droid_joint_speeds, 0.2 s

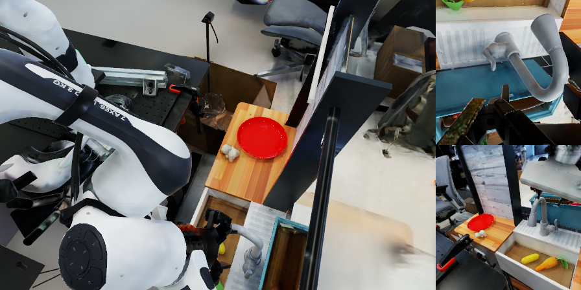R joints -73 53 44 -108 -6 155 -43, 605 -264 332, 37 36 -85, -14 93 33, 64. Camera 625 -376 914, -20 50 -84, 93 37 0

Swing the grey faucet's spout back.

[0.16, -0.01, -0.05, -0.11, 0.04, 0.18, 0.06, 0.27]
